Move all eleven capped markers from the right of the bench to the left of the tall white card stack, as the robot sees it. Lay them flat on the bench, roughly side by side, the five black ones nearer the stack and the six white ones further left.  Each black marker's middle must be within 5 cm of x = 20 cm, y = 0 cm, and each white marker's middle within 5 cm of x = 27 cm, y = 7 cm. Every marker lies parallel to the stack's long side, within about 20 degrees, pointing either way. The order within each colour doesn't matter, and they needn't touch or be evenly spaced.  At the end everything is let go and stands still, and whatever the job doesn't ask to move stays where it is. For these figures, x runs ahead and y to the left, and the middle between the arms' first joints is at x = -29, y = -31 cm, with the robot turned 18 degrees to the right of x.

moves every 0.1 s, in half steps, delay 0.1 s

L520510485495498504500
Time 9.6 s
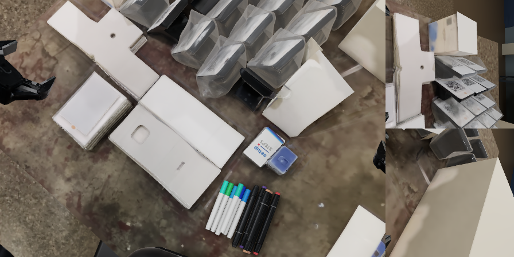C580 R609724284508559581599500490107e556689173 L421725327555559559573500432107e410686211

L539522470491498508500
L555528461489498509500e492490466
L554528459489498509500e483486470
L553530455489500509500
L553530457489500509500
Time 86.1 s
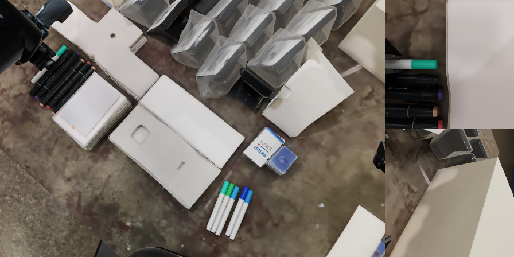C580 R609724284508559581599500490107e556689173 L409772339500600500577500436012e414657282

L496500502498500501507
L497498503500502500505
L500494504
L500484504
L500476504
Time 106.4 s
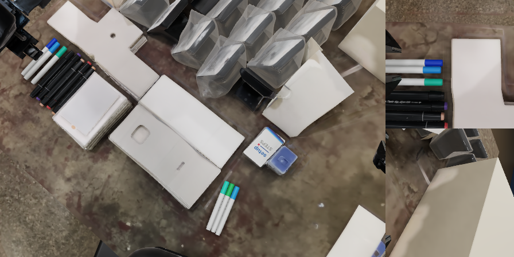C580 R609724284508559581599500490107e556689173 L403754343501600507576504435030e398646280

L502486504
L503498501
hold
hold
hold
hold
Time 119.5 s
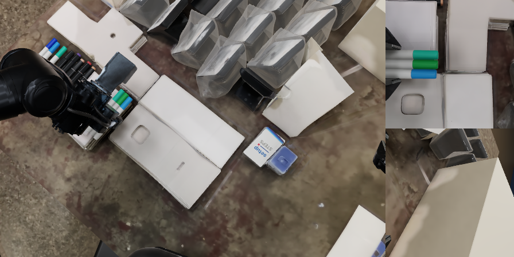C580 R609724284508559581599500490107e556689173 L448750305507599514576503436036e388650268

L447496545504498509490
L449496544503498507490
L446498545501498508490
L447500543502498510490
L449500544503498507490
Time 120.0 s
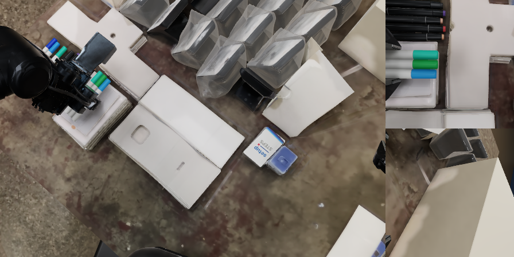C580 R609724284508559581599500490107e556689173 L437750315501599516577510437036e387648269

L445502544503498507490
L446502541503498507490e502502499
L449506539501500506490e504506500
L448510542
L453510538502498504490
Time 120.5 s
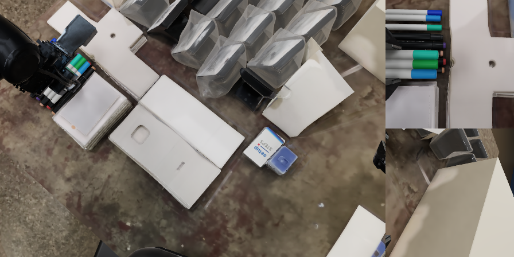C580 R609724284508559581599500490107e556689173 L423751326496598517576515437036e388647270

L452510540
L450516541
L452514540
L452516540
L451518543
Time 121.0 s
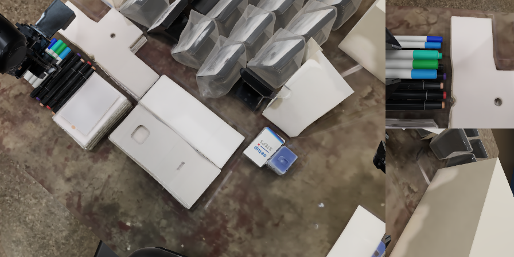C580 R609724284508559581599500490107e556689173 L412754335495598518576515437036e390648272

L451516539
L454518540
L451522543
L453520538
L464530529
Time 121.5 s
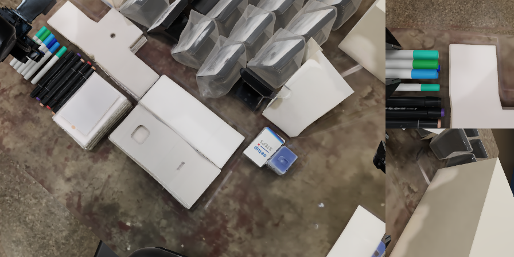C580 R609724284508559581599500490107e556689173 L399760346495598518576515437036e398651276

L475540522
L480540515
L483532512
L488518507
L494516502
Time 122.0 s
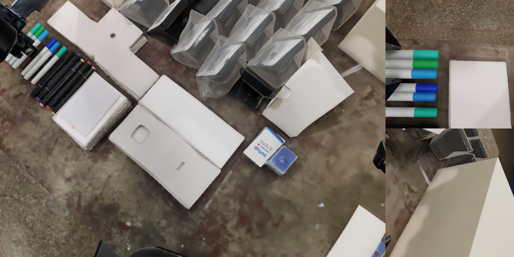C580 R609724284508559581599500490107e556689173 L396767349495598518576516437036e407657279

L498518501
L502520499
L499514498
L498510496
L500510496
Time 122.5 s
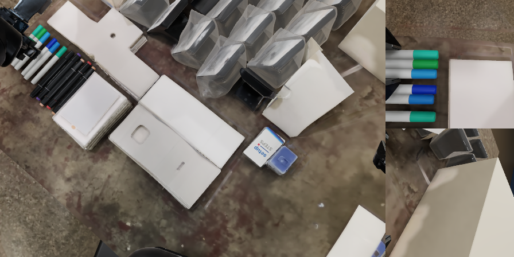C580 R609724284508559581599500490107e556689173 L396770349495598518577516438036e412659279

L503510497
L504506494
L507504491
L504502489
L501502493
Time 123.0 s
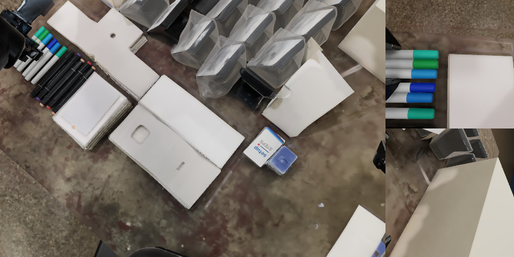C580 R609724284508559581599500490107e556689173 L397771348495598518576516437036e412660279

hold
hold
hold
L497502499498500501514
L494500502498500501507
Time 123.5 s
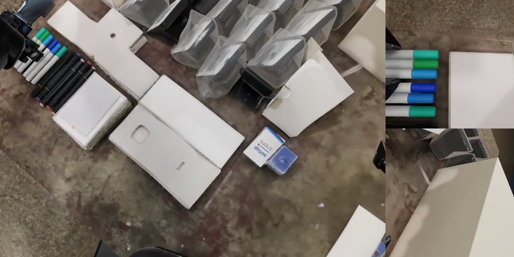C580 R609724284508559581599500490107e556689173 L397772348495598518576515437037e411659279

L498496505500500500505
L499494503
L500486500
L498480501
L498464501
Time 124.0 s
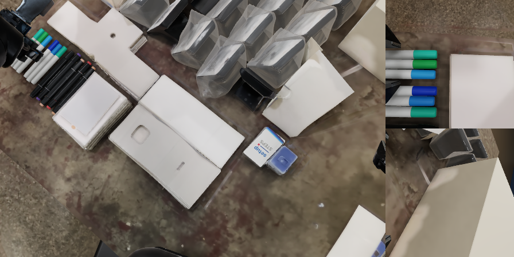C580 R609724284508559581599500490107e556689173 L397769348494598517576515437043e406656278

L501450502
L502438504
L504438505
L507440495500502496500
L511442486497502493500
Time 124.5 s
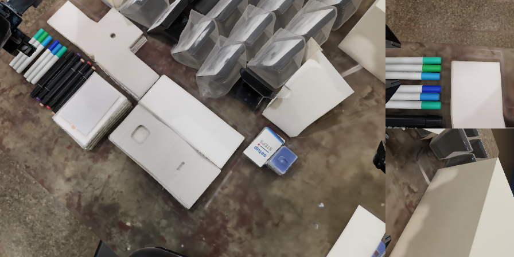C580 R609724284508559581599500490107e556689173 L397756347496598517576514437043e396649276

L514450472495502489540
L520456465494502485540
L517462458492502486540
L520466456491502484534
L512480473496502491522
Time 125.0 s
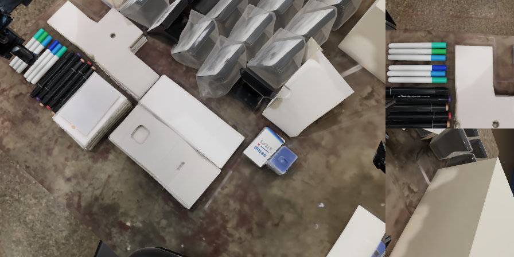C580 R609724284508559581599500490107e556689173 L402745338508599511576501436095e386641272

L499494492499500498511
hold
hold
hold
hold
hold
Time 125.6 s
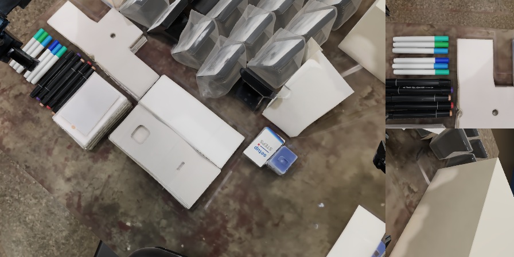C580 R609724284508559581599500490107e556689173 L402744337509599511576500436107e384639271

hold
hold
hold
hold
hold
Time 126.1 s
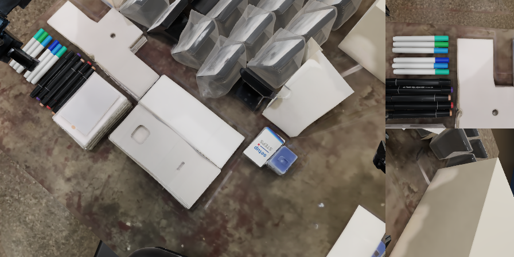C580 R609724284508559581599500490107e556689173 L402744337509599511577500436107e384639271

hold
hold
hold
hold
hold
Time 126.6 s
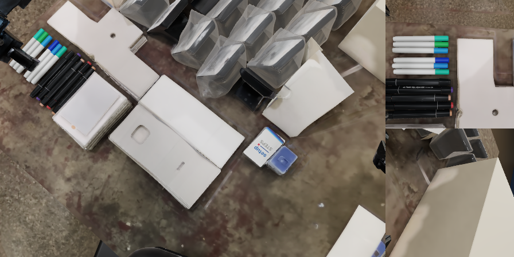C580 R609724284508559581599500490107e556689173 L402744337509599511577500436107e384639271

done
